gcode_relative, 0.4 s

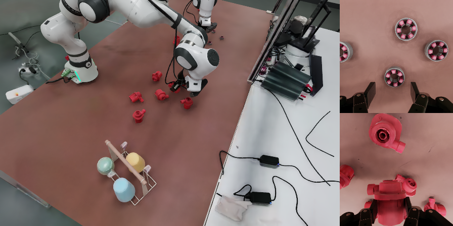R 587 -435 129, -47 17 -87, -14 -98 -11, 49. L 507 206 34, -2 -1 -100, -23 -97 1, 58. Camera 853 -1126 859, -22 56 -80, 89 44 6

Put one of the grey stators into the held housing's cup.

T1 G91 G1 X-12.2 Y46.6 Z4.8 A2.5 B4.0 C-4.5 S9.8
T2 G91 G1 X0.6 Y0.1 Z-0.3 A0.0 B0.0 C0.0 S57.9
